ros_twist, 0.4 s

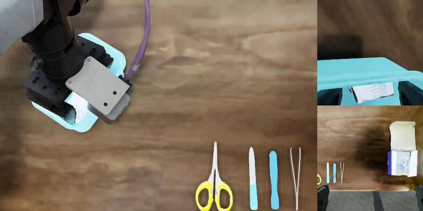R 275 -260 309, 46 -2 -89, -1 -100 2, 90. L 365 170 37, -27 -6 -96, -84 51 20, 59. Camera 148 -2 700, 30 8 -95, 2 -100 -8

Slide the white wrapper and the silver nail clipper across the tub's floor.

right_twist: {linear: {x: 0.000, y: 0.000, z: 0.000}, angular: {x: 0.00, y: 0.00, z: 0.00}}
right_gripper: {position: 0.090}
left_twist: {linear: {x: 0.000, y: 0.000, z: 0.000}, angular: {x: 0.00, y: 0.00, z: 0.00}}
left_gripper: {position: 0.059}
